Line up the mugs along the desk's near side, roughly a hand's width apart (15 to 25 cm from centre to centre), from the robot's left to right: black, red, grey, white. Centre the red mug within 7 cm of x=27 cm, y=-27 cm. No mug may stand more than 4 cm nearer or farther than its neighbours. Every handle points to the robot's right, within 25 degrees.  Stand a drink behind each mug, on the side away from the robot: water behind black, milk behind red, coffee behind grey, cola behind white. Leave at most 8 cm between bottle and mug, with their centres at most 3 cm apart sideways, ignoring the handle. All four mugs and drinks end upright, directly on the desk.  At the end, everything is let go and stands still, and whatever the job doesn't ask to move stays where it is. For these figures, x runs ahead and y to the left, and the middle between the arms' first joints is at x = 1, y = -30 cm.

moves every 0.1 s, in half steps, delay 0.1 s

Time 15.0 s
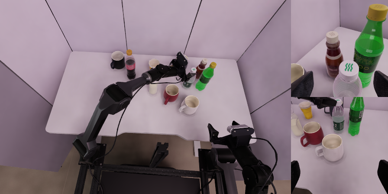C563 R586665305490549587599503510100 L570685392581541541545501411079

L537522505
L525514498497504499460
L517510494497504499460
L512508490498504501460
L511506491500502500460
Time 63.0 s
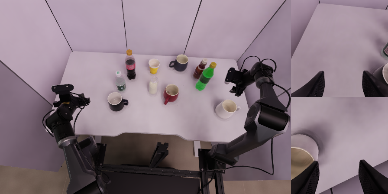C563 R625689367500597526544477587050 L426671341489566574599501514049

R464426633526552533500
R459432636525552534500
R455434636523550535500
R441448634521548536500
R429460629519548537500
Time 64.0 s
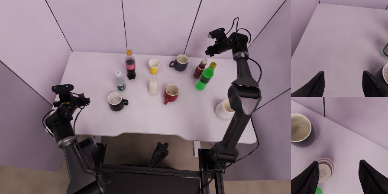C563 R597678418489584552592489537050 L426671341489566574599501514049

R385586562508512495500
R406572549510508493500
R426560536510504493500
R466522522508504495500
R500488512508504497500
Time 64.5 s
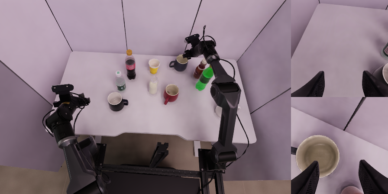C563 R576696427493583555593486533050 L426671341489566574599501514049

R513478506
R512480504
R509480503
R505480504
R505480504
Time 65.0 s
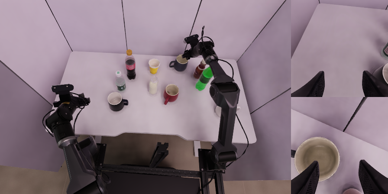C563 R576696428495583555594485531050 L426671341489566574599501514049

R505482504
R505482504
R505482504
R505482504
R505482504
R505484504
R504488502
R502492503
R501496502
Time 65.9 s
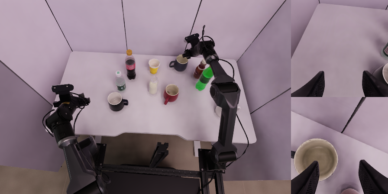C563 R576695428495582557594484531050 L426671341489566574599501514049

hold
hold
R502512506
R500524512
R501552521
R501580528
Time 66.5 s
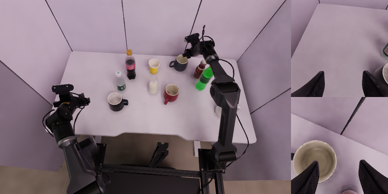C563 R577695429495581558594484531050 L426671341489566574599501514049

R499588524
R499586520
R497564514
R499550510
R500532504498500501460
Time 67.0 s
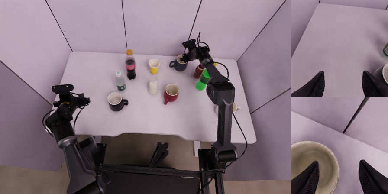C563 R576709433495582558594484531050 L426671341489566574599501514049

R500524500497500499460
R501516497497500499464
R499514498497500499483
R499514498497500499494
R499514498497500499494
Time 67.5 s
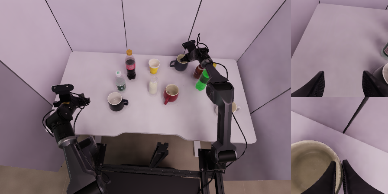C563 R577711434495581558594484530007 L426671341489566574599501514049

R499514498497500499494
R499514498
R499512498
R499512498
R498512497
R498512497
R498512497
R498512497
R498512497
R498510497
R498512497
R498510497
R498510497
R501510497
R499488506504500502494
R495464515511500502494
R495424525519500504494
R493382533528500506494
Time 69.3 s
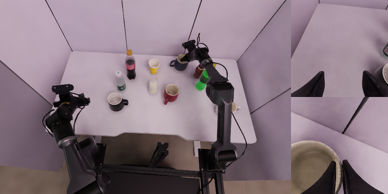C563 R577711434495581558594484530007 L426671341489566574599501514049

R488346522528504503494
R485320507525506498494
R479318468518524502494
R466330436513540506494
R464360404509554513494
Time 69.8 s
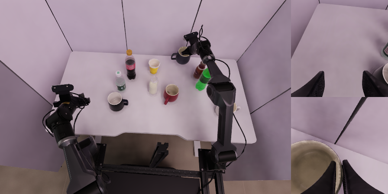C563 R576692433502577563596480522007 L426671341489566574599501514049

R470390384505560518494
R489418369503564519494
R505432361504564517494
R523444356506562513494
R536452353508560512494
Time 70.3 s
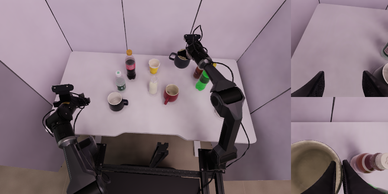C563 R571679408522580556597486482007 L426671341489566574599501514049

R545466352508558512494
R548480354509558511494
R550502356508556509494
R547520360507556507494
R536542365505552504494
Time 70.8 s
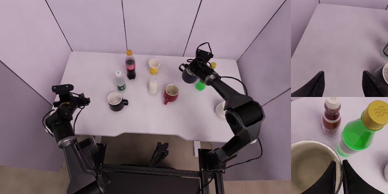C563 R580679377539581543583490445007 L426671341489566574599501514049

R527558368502550503494
R500574376500538500494
R480584382499528498494
R467580409499514498494
R465576435502504499494
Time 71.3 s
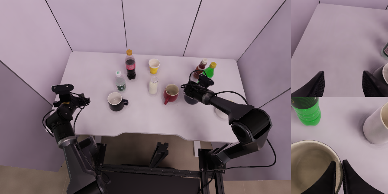C563 R581696351549582529565487425007 L426671341489566574599501514049

R475562466
R487550484503498501494
R498536494502500499494
R504530495499500498494
R507526488498502497494
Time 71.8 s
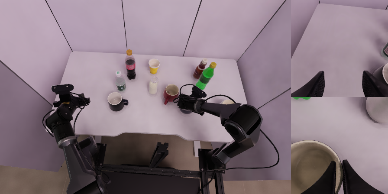C563 R577709344548583528565487425007 L426671341489566574599501514049

R509524485496502498494
R508512487
R508512487
R508512487
R508512487
